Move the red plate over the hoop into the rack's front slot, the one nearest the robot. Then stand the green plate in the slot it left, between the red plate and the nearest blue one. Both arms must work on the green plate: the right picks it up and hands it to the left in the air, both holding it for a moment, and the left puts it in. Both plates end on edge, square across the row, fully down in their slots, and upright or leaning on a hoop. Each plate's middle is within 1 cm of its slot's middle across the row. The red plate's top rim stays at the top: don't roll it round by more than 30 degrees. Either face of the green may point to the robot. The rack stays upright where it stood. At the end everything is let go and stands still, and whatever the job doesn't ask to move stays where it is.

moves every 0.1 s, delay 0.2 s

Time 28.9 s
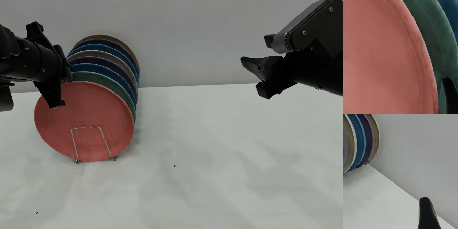C537 R535548352454518587578461549050 L448560363506559580476423559012

hold
hold
hold
L500496492
L499492485
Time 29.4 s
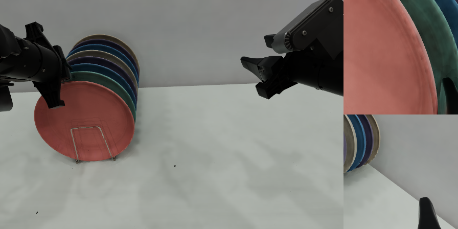C537 R535548352454518587578461549050 L447561362506559580475423559012

L499483477
L500477472
L501476473
L501479475
L502489483
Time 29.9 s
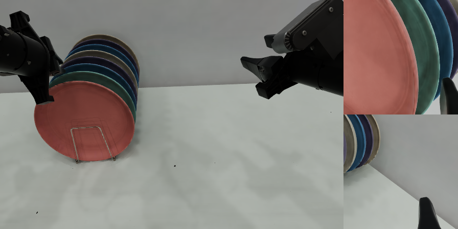C537 R535548352454518587578461549050 L446552355505558581474422557012

L503497490
L503503494
L504504495
L504504496
L504504496
